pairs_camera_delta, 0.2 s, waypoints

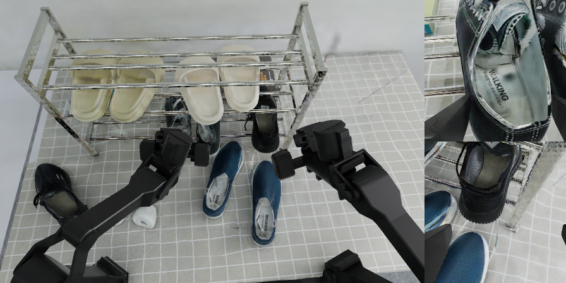R 220 12 719, -16 -29 94, 95 -31 7, 86. L -97 2 829, 6 -43 90, 100 8 -2, 59. Camera 864, 0 -47 -88

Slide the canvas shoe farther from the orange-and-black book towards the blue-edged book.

R: position x=+0 y=+0 z=+0 | L: position x=+1 y=-2 z=-4 grip=-40
